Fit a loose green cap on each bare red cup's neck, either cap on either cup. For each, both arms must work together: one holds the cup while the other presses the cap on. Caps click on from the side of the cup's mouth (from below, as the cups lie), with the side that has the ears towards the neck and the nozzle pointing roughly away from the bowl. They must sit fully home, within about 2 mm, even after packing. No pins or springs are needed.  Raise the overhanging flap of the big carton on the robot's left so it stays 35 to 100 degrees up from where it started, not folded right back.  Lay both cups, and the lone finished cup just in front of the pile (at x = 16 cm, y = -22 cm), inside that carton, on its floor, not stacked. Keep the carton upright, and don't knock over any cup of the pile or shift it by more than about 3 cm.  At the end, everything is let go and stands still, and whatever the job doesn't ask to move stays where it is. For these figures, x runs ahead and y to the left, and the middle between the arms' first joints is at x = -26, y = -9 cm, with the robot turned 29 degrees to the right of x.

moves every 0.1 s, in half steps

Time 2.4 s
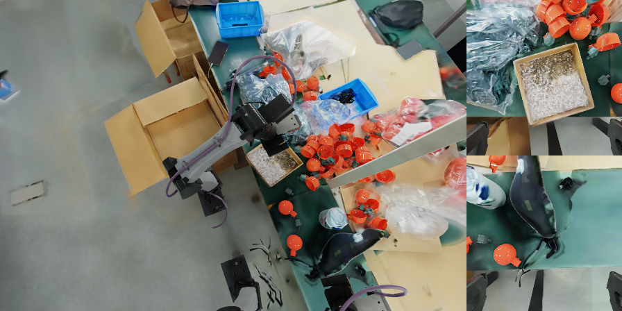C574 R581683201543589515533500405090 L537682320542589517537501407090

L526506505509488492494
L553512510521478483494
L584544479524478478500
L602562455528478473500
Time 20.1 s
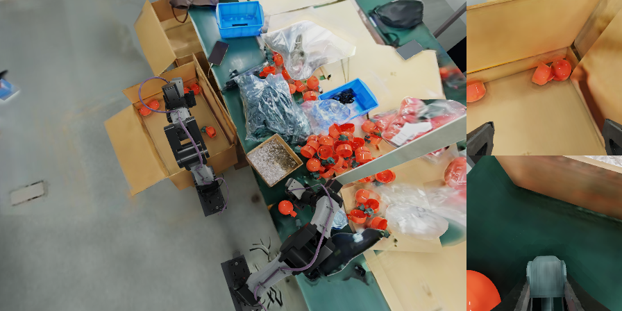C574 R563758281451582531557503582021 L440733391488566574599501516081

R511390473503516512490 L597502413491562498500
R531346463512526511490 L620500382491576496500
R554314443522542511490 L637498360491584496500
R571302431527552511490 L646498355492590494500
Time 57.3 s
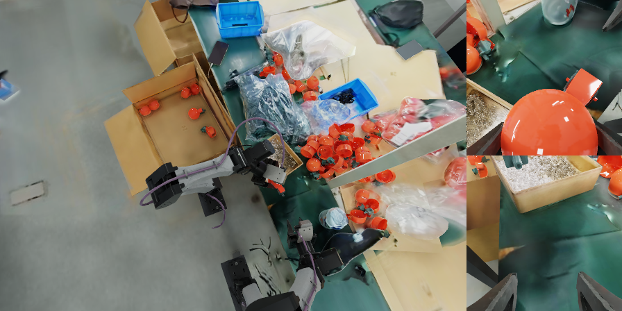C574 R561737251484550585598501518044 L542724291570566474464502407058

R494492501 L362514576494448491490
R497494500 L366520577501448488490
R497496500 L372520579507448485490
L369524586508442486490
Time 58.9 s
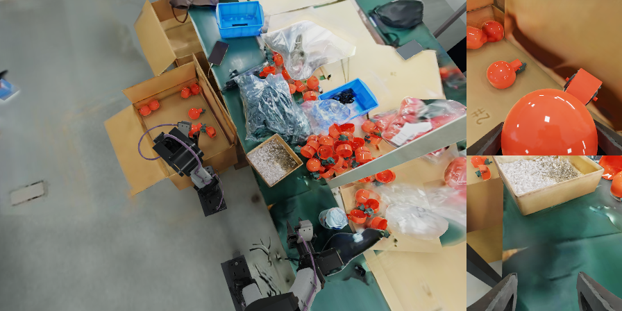C574 R561736251483549585598502518044 L450753356528553580596484477058

L353554604514432498490
L375578598514448505490
L401596588512462507490
L432598566511476508490
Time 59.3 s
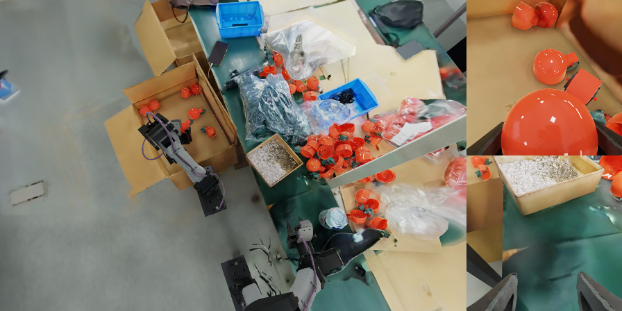C574 R561736251483549585598502518044 L436774367512554583598478500058

L451590548508484509490
L465558536510490510490
L471540528509494512490
L480532520507494510490
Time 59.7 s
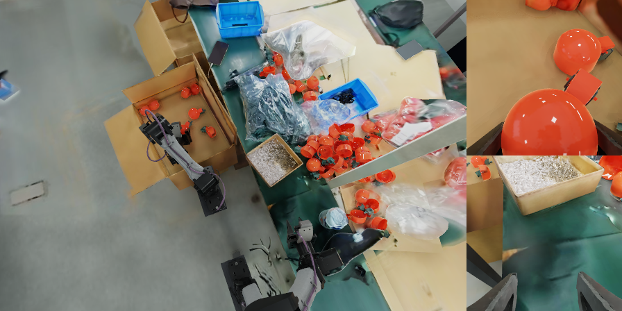C574 R561736251483549585598502518044 L433787370508553584598478504058

L486534512505496506490
L490522510504496505490
L491508508504496505490
L490496510504496505490
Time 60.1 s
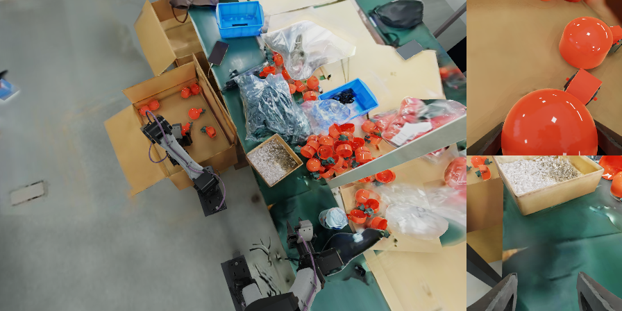C574 R561736251483549585598502518044 L432791370508553585598478504058

L490494510502498507490
L491496508502498507490
L491498508502498507490
L491496508502498504490
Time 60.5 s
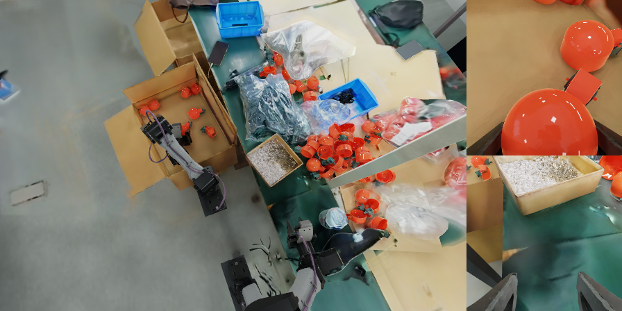C574 R561736251483549585598502519044 L432790371507552585598480505058

L494498505
hold
hold
hold
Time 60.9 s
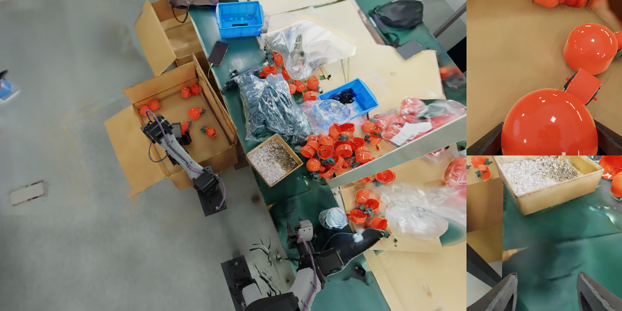C574 R561736251483549585598502519044 L431790372506552585598481505058

hold
hold
L501502498500500500525
L501502498500500500525
L501502498500500500522
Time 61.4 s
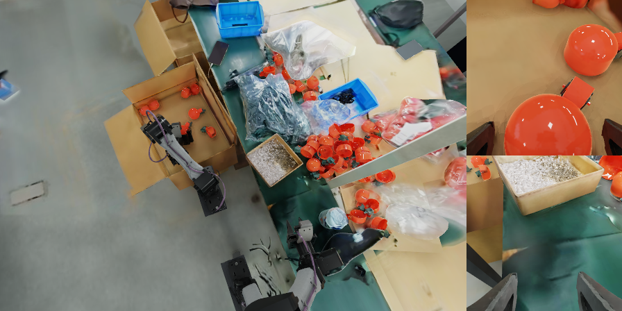C574 R561736251483549585598502519044 L431790372506552585598481505081

hold
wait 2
L508488486497502498500
L513476472495506496500
L511438453495506496500
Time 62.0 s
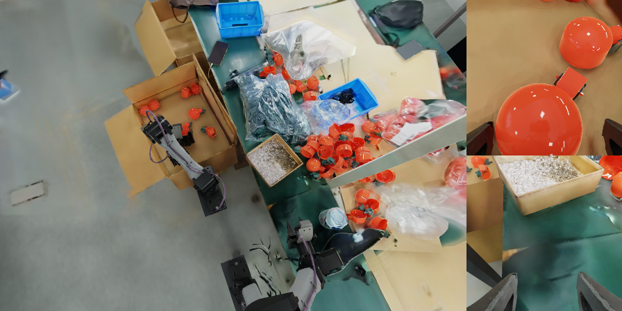C574 R561736251483549585598502519044 L433790369507554584598479505081

L503400447500506497500
L485378451506502502500
L483384457506502505500
L494416465503504502500
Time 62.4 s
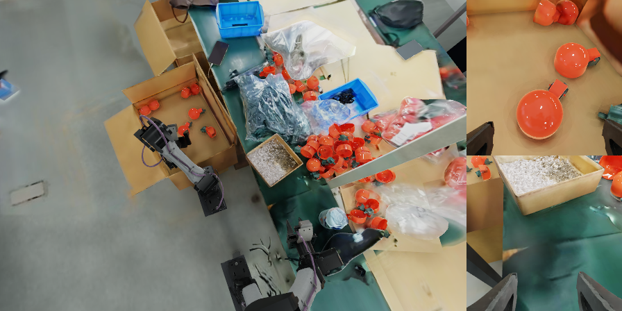C574 R561736251483549585598502519044 L430772361504552585598481507081

L501440473502506501500
L506468482501506498500
L511486486501506496500
L510492490501506496500
